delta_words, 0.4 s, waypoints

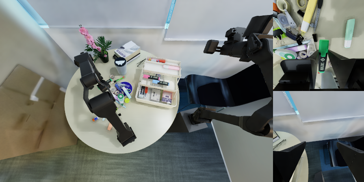R 454 366 433, 10 64 76, 99 2 -15, 86. L -241 567 307, 0 100 -1, -69 0 73, 21. Camera 652, 1 91 42, 100 -1 0

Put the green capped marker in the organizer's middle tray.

R right 0 L up 59 away 2 tipaway 0 close 9
